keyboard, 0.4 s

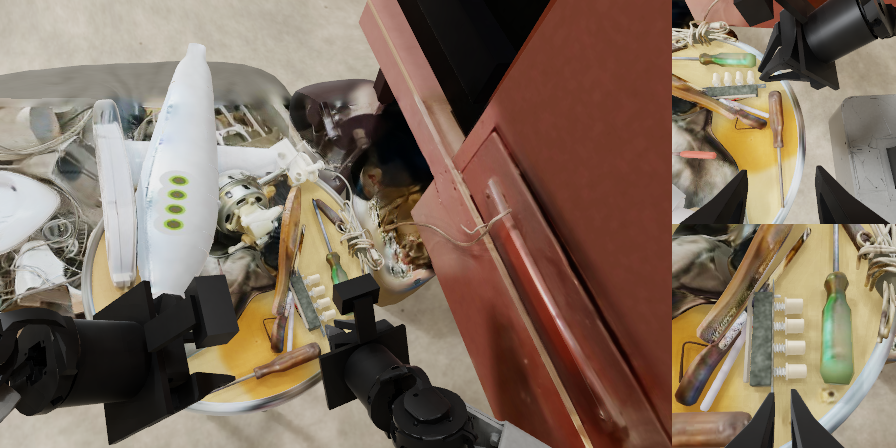R 105 565 185, -28 70 66, 92 -1 40, 10. L -28 443 113, 67 71 24, 33 0 -94, 42. Camera 600, 16 85 51, 98 -19 0

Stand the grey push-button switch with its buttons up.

R> a4 f4 x1
